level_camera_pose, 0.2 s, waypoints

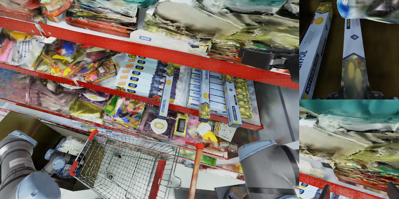R 272 225 275, -11 53 84, 99 3 11, 87. L -479 1378 146, 64 76 -12, 17 1 99, 32. Camera 1675, 5 86 51, 100 -5 0
R568556319489553584599503511087 L380844286564576488517501599032

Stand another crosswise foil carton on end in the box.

L380844286564576488517501599058
